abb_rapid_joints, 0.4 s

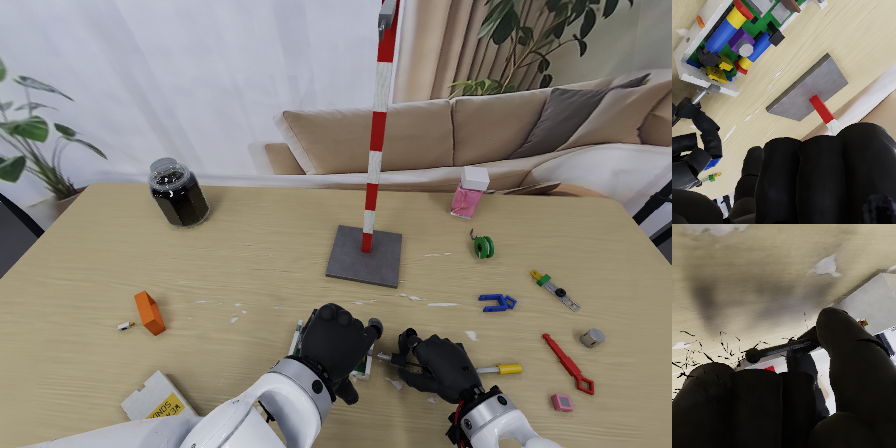R joints -100 -44 47 -98 -34 8 -27, 356 -126 34, 20 84 -51, -98 22 -3, 18, tips 13 -135 200, 20 -152 189, -4 -128 129, 4 -129 100, 23 -132 101. L joints 56 -52 -5 -120 87 34 -39, 343 -18 126, 11 -14 -98, 92 -36 16, 85, tips -56 101 198, -39 216 196, -21 139 96, -6 135 87, 10 128 81. Camera 161 -12 621, 68 1 -74, 0 -100 -1
T_ROB_R: MoveAbsJ [-100.3,-44.2,47.4,-98.5,-33.7,8.3,-26.6], vmax, fine, tool0;
T_ROB_R: g_MoveTo 18.5;
T_ROB_R: Set_thumb [12.9,-135.2,199.6];
T_ROB_R: Set_index [19.9,-152.0,189.3];
T_ROB_R: Set_middle [-4.1,-128.2,128.6];
T_ROB_R: Set_ring [4.4,-128.6,100.2];
T_ROB_R: Set_little [23.4,-131.8,101.2];
T_ROB_L: MoveAbsJ [55.7,-51.5,-4.9,-120.3,86.8,34.3,-39.4], vmax, fine, tool0;
T_ROB_L: g_MoveTo 85.4;
T_ROB_L: Set_thumb [-55.9,100.6,198.0];
T_ROB_L: Set_index [-38.8,215.9,196.1];
T_ROB_L: Set_middle [-20.7,138.6,96.1];
T_ROB_L: Set_ring [-5.9,135.0,86.9];
T_ROB_L: Set_little [10.4,127.7,80.7];

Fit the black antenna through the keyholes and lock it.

T_ROB_R: MoveAbsJ [-100.3,-44.2,47.2,-98.3,-33.7,8.2,-26.7], vmax, fine, tool0;
T_ROB_R: g_MoveTo 0.0;
T_ROB_R: Set_thumb [12.6,-135.2,199.7];
T_ROB_R: Set_index [19.9,-152.1,189.4];
T_ROB_L: MoveAbsJ [54.5,-53.0,-4.5,-118.9,88.3,33.6,-43.8], vmax, fine, tool0;
T_ROB_L: g_MoveTo 87.8;
T_ROB_L: Set_thumb [-55.8,100.7,198.0];
